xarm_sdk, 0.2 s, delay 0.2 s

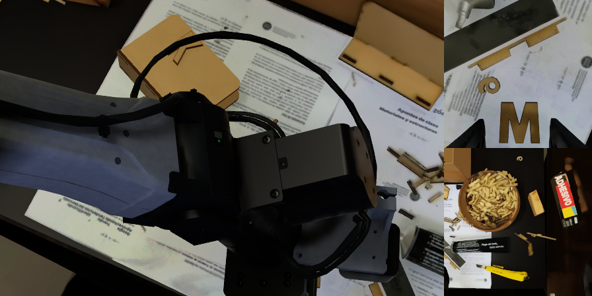R 273 -315 300, 45 2 -89, 3 -100 -1, 98. L 194 -59 22, 13 -33 -93, -94 -34 -1, 49. Camera -24 -92 809, 34 16 -93, 42 -91 -1
right.set_servo_cartesian([273.0, -314.8, 299.9, -179.4, -26.8, 1.2])
right.set_gripper_position(850)
left.set_servo_cartesian([194.4, -59.1, 21.5, -179.4, -20.8, -70.4])
left.set_gripper_position(424)

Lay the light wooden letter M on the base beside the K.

left.set_servo_cartesian([189.3, -56.4, 11.5, -180.1, -19.5, -70.2])
left.set_gripper_position(416)
